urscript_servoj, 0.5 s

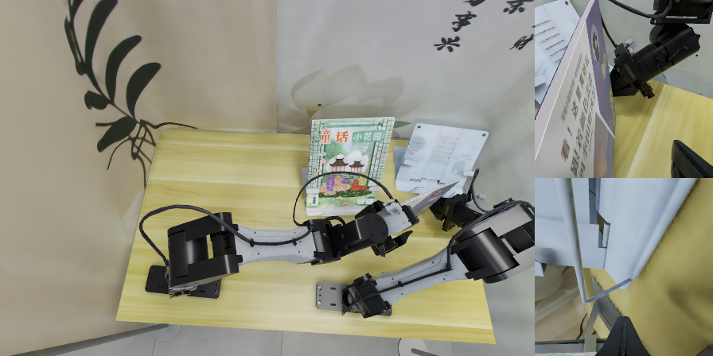R joints -59 125 80 -64 -56 -5, 292 -444 46, 62 58 -53, -57 -14 -81, 0. L joints -75 107 68 19 -10 -8, 174 -293 185, 42 -85 -33, -88 -46 7, 61. Camera -34 13 863, 39 2 -92, 9 -100 2
servoj([-1.0235, 2.1732, 1.3974, -1.1090, -0.9737, -0.0811]) # right
rq_move(255) # right
servoj([-1.3035, 1.8627, 1.1885, 0.3295, -0.1794, -0.1326]) # left
rq_move(97) # left

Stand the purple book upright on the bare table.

servoj([-1.0235, 2.1730, 1.3982, -1.1084, -0.9699, -0.0764]) # right
servoj([-1.3058, 1.8604, 1.1871, 0.3143, -0.1780, -0.1387]) # left
rq_move(94) # left
